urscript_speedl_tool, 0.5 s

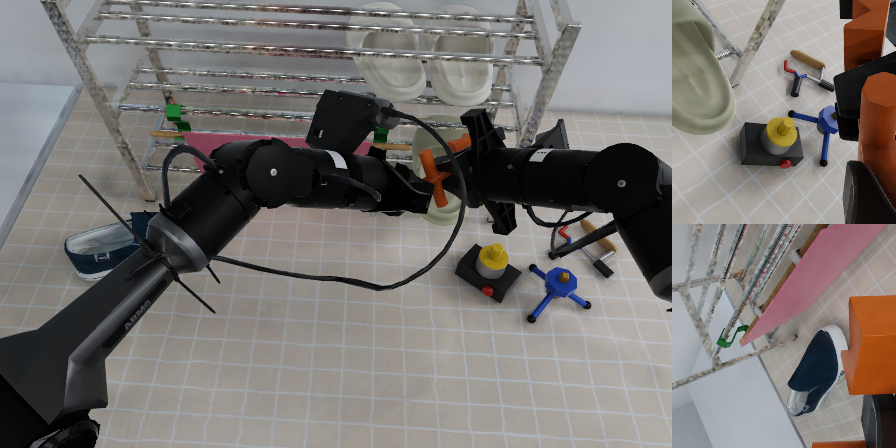R 128 465 409, -57 58 57, 36 81 -46, 13. L 93 461 379, 76 55 35, 61 -40 -69, 15. Camera 764, 0 81 58, 100 0 0

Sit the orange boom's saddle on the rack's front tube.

speedl(in_tool([0.001, -0.003, -0.001, 0.01, 0.00, 0.00]), a=5) # right
rq_move(81) # right
speedl(in_tool([-0.006, 0.004, 0.002, -0.01, -0.01, -0.01]), a=5) # left
rq_move(255) # left
